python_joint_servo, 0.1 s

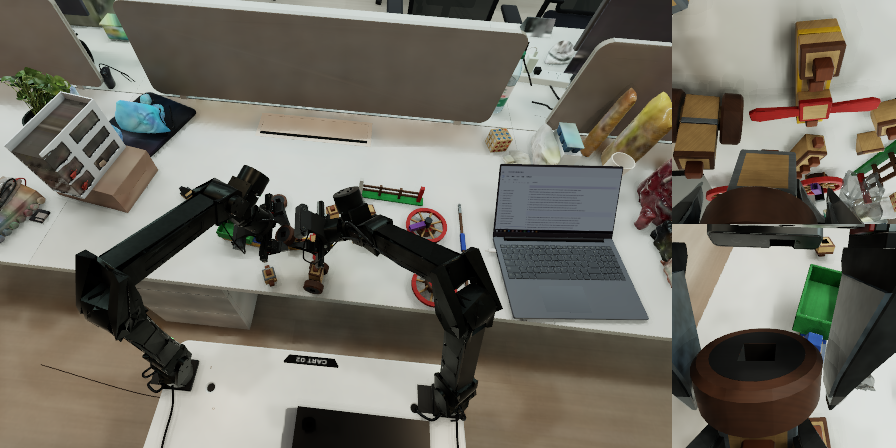R joints 37 109 72 -5 -45 -43, 316 82 117, -2 88 -47, 99 9 13, 31. L joints -23 93 75 -51 24 -122, 314 98 129, 12 -51 -85, 99 9 9, 61. Camera -101 -41 888, 52 3 -85, 9 -100 2
right.servo_j([0.640, 1.900, 1.264, -0.091, -0.783, -0.747])
right.gripper.move(0.031)
left.servo_j([-0.407, 1.623, 1.316, -0.892, 0.419, -2.122])
left.gripper.move(0.061)

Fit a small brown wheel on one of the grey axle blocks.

right.servo_j([0.632, 1.910, 1.268, -0.139, -0.743, -0.730])
right.gripper.move(0.000)
left.servo_j([-0.401, 1.617, 1.314, -0.887, 0.416, -2.117])
left.gripper.move(0.062)
